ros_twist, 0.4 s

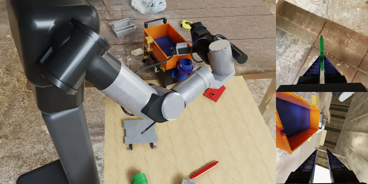R 518 17 275, 21 95 -24, -17 27 95, 34. L 130 576 68, -44 -7 -89, -10 100 -3, 12. Camera -108 -718 895, 32 61 -73, 89 -46 0

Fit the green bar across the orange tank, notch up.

right_twist: {linear: {x: 0.000, y: 0.000, z: 0.000}, angular: {x: 0.00, y: 0.00, z: 0.00}}
right_gripper: {position: 0.034}
left_twist: {linear: {x: 0.125, y: -0.032, z: 0.188}, angular: {x: -0.21, y: -0.48, z: 0.38}}
left_gripper: {position: 0.000}
